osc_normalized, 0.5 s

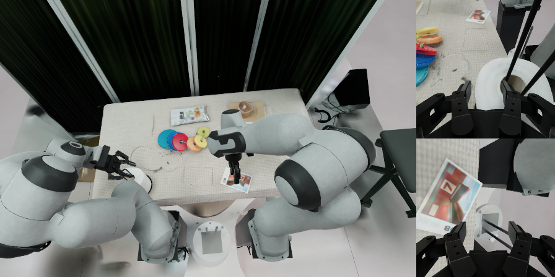R 197 -97 115, -54 -10 -84, -82 -15 55, 60. L 230 382 132, -9 -78 -62, -99 10 1, 44. Camera -126 29 1130, 46 -1 -89, -1 -100 0

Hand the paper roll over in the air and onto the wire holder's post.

[0.000, 0.000, 0.000, 0.000, 0.000, 0.000, -0.41, -0.002, -0.001, 0.000, 0.000, 0.000, 0.000, -0.03]
